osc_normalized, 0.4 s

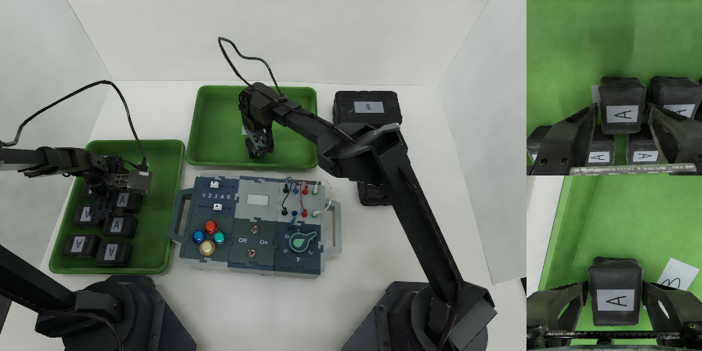R 448 39 25, -2 0 -100, 94 34 -2, 58. L 277 382 33, 0 1 -100, -100 0 0, 58. Camera -3 0 746, 44 3 -90, 1 -100 -2

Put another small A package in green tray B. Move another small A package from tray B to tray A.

[-0.001, -0.006, 0.048, 0.003, -0.004, 0.001, -0.72, 0.004, 0.001, 0.056, 0.001, -0.002, -0.006, -0.72]
